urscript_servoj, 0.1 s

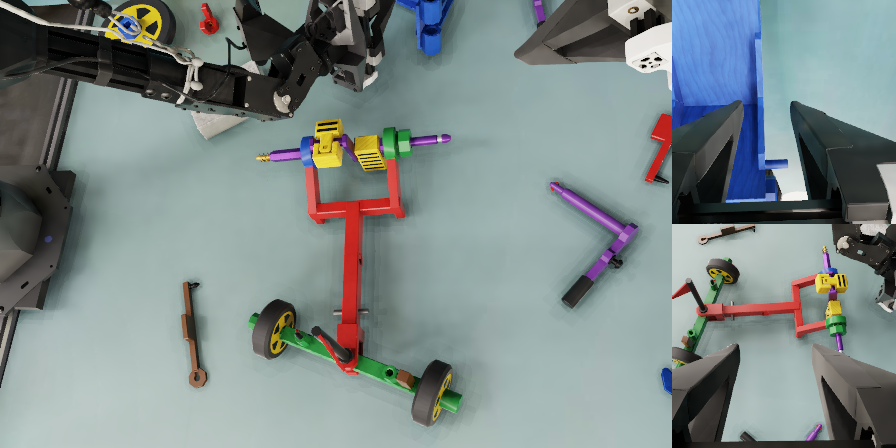R joints -1 -46 23 2 63 -3, 1 -207 389, 0 77 -63, 100 0 0, 39. L joints 15 36 13 -63 -50 -56, 287 -36 81, 84 -46 -27, 25 -11 96, 25. Camera -244 -205 707, 34 29 -89, 10 -96 -27
servoj([-0.0197, -0.8053, 0.3947, 0.0371, 1.0951, -0.0493]) # right
rq_move(109) # right
servoj([0.2672, 0.6208, 0.2346, -1.0986, -0.8706, -0.9740]) # left
rq_move(160) # left

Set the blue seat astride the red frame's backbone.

servoj([0.2688, 0.6363, 0.2269, -1.0920, -0.8728, -0.9780]) # left
rq_move(163) # left
